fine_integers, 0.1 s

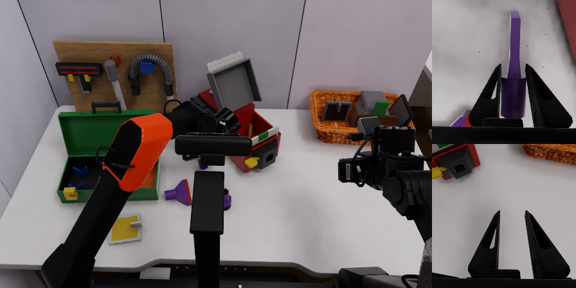R 201 -310 212, 81 12 -57, 16 -99 1, 27. L 373 45 42, 51 14 -85, 26 -97 -1, 26. Camera -385 -19 859, 70 2 -71, 3 -100 0
20089,-31049,21226,-27204,-2198,-14180,2684,37349,4530,4158,-29210,-3788,-8359,2568

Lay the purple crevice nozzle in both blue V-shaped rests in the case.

20157,-31046,21490,-27214,-2198,-14169,2798,37417,4288,6297,-29343,-3902,-8486,1344
